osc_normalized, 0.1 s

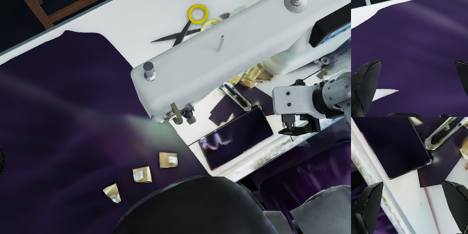R 157 -272 54, 19 36 -91, 89 -46 0, 66. L 347 294 107, 74 -28 -61, -33 -94 4, 82. Camera 108 4 723, 21 -11 -97, -47 -88 0

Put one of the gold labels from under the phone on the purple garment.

[0.011, -0.066, -0.005, 0.034, -0.017, -0.080, -0.46, 0.000, 0.000, 0.000, 0.000, 0.000, 0.000, -1.00]
